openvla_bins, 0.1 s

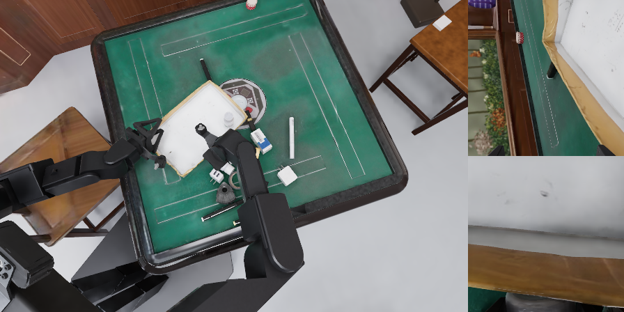R -58 8 920, -26 24 94, 68 -65 35, 36. L -226 -88 854, 57 -65 50, -10 54 83, 48. Camera 926, -1 -26 -97

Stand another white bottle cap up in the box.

128 127 126 128 128 127 78 128 128 128 128 128 128 121
